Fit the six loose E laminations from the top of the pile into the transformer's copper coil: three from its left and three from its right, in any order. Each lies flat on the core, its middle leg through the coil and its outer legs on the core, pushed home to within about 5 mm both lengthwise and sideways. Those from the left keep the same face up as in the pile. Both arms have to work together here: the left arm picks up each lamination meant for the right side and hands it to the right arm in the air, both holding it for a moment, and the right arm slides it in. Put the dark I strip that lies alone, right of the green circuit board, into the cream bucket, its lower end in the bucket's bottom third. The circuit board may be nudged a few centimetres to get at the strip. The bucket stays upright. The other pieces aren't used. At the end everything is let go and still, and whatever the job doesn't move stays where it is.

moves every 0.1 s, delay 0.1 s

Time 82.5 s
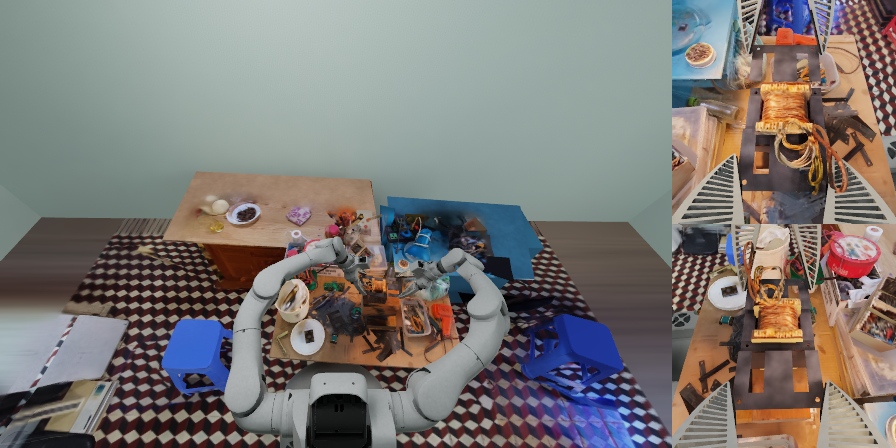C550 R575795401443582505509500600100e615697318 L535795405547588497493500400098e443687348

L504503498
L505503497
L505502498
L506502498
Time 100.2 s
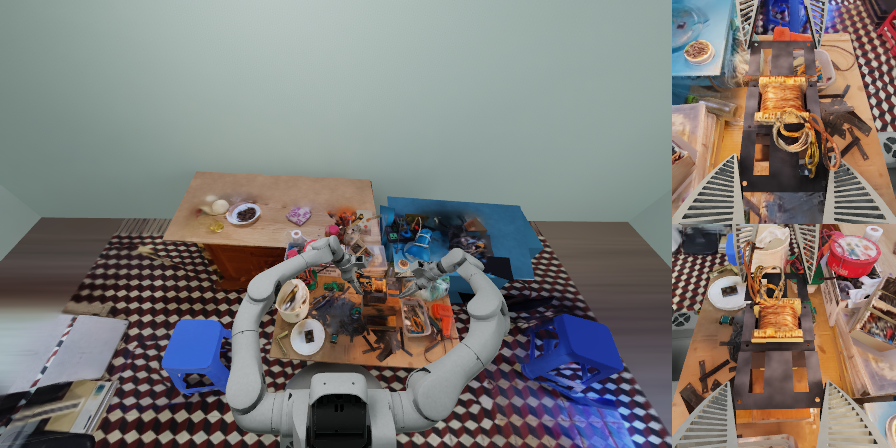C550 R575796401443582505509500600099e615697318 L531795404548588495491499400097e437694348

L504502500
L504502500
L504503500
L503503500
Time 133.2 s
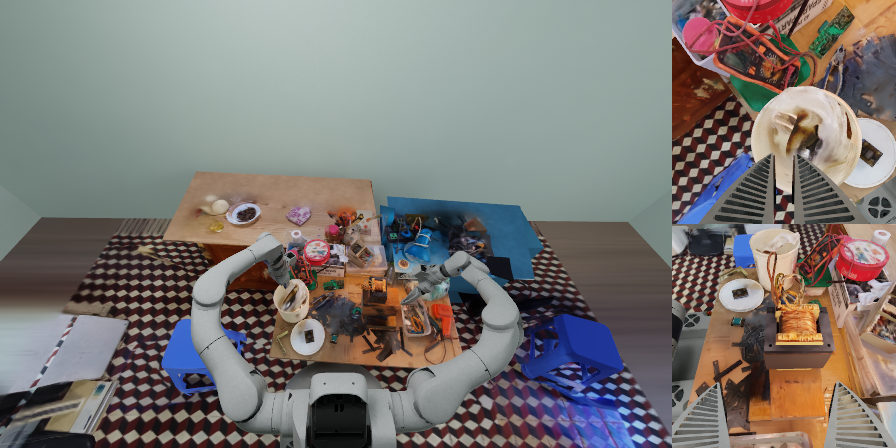C550 R576791394443582503508501600119e619694310 L435799404499600509577506436019e408673335

hold
hold
hold
hold
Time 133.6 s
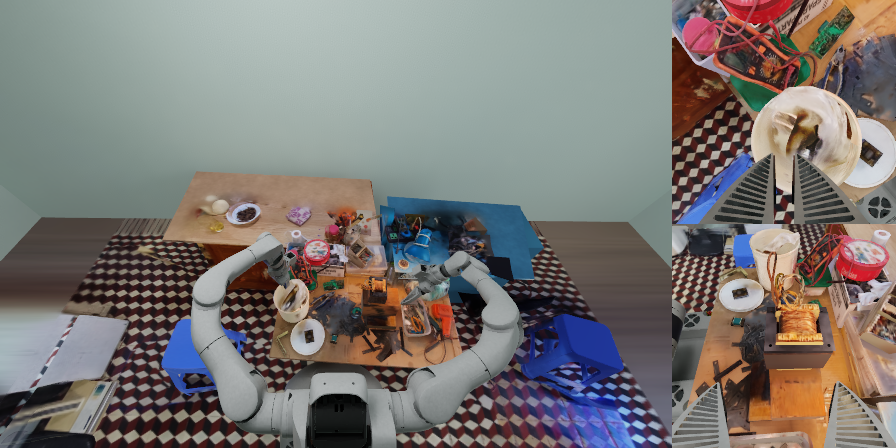C550 R576791394443582503508501600119e619694310 L435799404499600509577506436019e408673335

done
